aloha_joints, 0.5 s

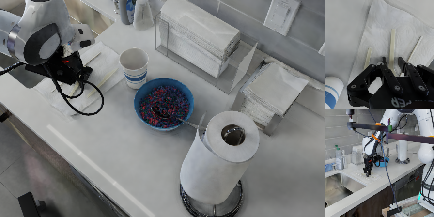R joints 13 22 12 -130 -10 153 -5, 482 233 17, 0 0 -100, -61 79 0, 36. Camera 417 -410 825, 27 44 -85, 86 -51 1
[0.230, 0.388, 0.204, -2.271, -0.173, 2.671, -0.091, 0.41]

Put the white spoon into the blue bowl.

[0.230, 0.391, 0.204, -2.268, -0.173, 2.671, -0.091, 0.00]
